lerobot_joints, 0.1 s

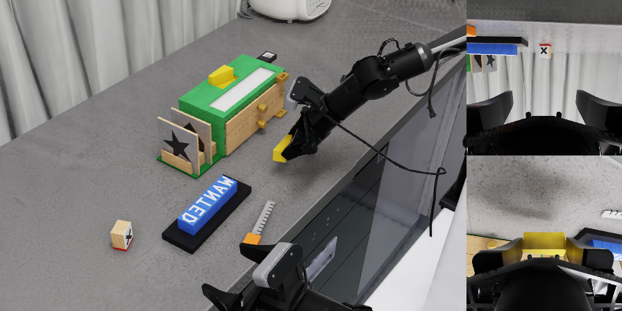R joints 46 89 -58 -22 30 36, 311 -51 74, 55 25 -79, -40 92 1, 59. L joints 0 0 1 7 12 -9, 184 303 105, 99 2 -14, -2 100 -3, 89. Camera -188 752 806, 49 -60 -63, -78 -63 0
{"right_j1.pos": 45.8, "right_j2.pos": 88.6, "right_j3.pos": -58.2, "right_j4.pos": -21.7, "right_j5.pos": 29.9, "right_j6.pos": 36.5, "right_grip.pos": 67, "left_j1.pos": -0.2, "left_j2.pos": -0.3, "left_j3.pos": 1.5, "left_j4.pos": 7.5, "left_j5.pos": 11.7, "left_j6.pos": -9.3, "left_grip.pos": 100}

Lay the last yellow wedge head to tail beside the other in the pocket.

{"right_j1.pos": 42.8, "right_j2.pos": 89.2, "right_j3.pos": -67.1, "right_j4.pos": -18.4, "right_j5.pos": 36.6, "right_j6.pos": 32.2, "right_grip.pos": 20, "left_j1.pos": -0.2, "left_j2.pos": -0.3, "left_j3.pos": 1.5, "left_j4.pos": 7.5, "left_j5.pos": 11.7, "left_j6.pos": -9.3, "left_grip.pos": 100}
